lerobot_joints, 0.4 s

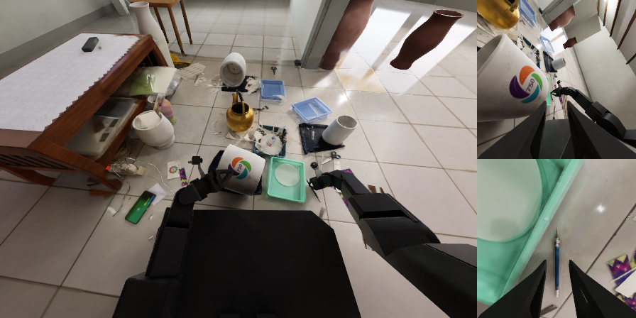R joints -18 25 8 -35 -9 31 39, 482 -404 33, 16 6 -99, 32 -95 0, 35. L joints -17 -3 -3 107 62 -12 -49, 424 62 316, 60 -76 -26, -23 -47 85, 32. Torso joints 327. Base. Camera 218 27 772, 50 0 -86, 1 -100 0
{"right_j1.pos": -18.0, "right_j2.pos": 25.4, "right_j3.pos": 8.3, "right_j4.pos": -34.6, "right_j5.pos": -8.7, "right_j6.pos": 31.0, "right_j7.pos": 39.2, "right_grip.pos": 35, "left_j1.pos": -16.9, "left_j2.pos": -2.7, "left_j3.pos": -2.8, "left_j4.pos": 106.8, "left_j5.pos": 62.3, "left_j6.pos": -11.7, "left_j7.pos": -48.8, "left_grip.pos": 32, "t1.pos": 326.8, "forward.pos": 0.0, "left.pos": 0.0, "turn_left.pos": 0.0}

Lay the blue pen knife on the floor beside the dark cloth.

{"right_j1.pos": -18.8, "right_j2.pos": 25.1, "right_j3.pos": 9.2, "right_j4.pos": -31.6, "right_j5.pos": -7.7, "right_j6.pos": 30.9, "right_j7.pos": 36.7, "right_grip.pos": 36, "left_j1.pos": -16.9, "left_j2.pos": -2.7, "left_j3.pos": -2.8, "left_j4.pos": 106.8, "left_j5.pos": 62.3, "left_j6.pos": -11.7, "left_j7.pos": -48.8, "left_grip.pos": 33, "t1.pos": 326.8, "forward.pos": 0.0, "left.pos": 0.0, "turn_left.pos": 0.0}
